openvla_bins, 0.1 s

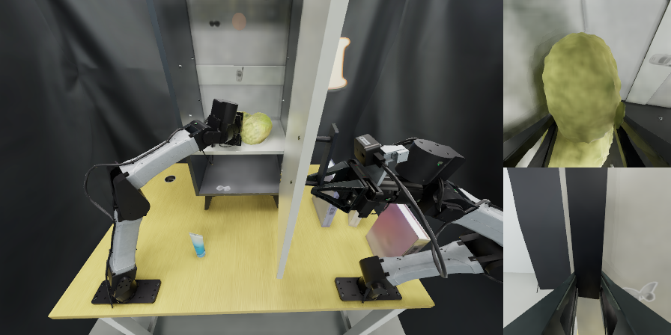R 123 32 359, -99 -7 -10, -4 -61 79, 30. L -52 -161 749, 24 -33 91, 9 -93 -36, 74. Camera 723, 0 -79 -61

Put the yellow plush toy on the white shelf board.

128 128 128 128 127 129 0 128 128 128 128 128 128 92
